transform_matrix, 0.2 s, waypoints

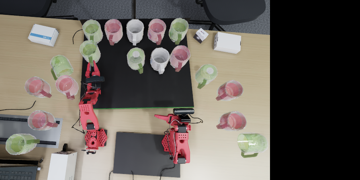R 112 -179 51, 42 3 -91, -11 -99 -8, 116. L 349 247 86, 98 16 7, 16 -99 -1, 12. Camera 2 0 919, 25 1 -97, 6 -100 0
right matrix: 0.900 -0.111 0.421 0.112 -0.134 -0.991 0.025 -0.179 0.414 -0.079 -0.907 0.051; gripper: 0.116
left matrix: -0.071 0.158 0.985 0.349 -0.019 -0.987 0.157 0.247 0.997 -0.007 0.073 0.086; gripper: 0.012

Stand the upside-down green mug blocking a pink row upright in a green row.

left matrix: -0.069 0.157 0.985 0.349 -0.020 -0.988 0.156 0.247 0.997 -0.009 0.072 0.086; gripper: 0.000
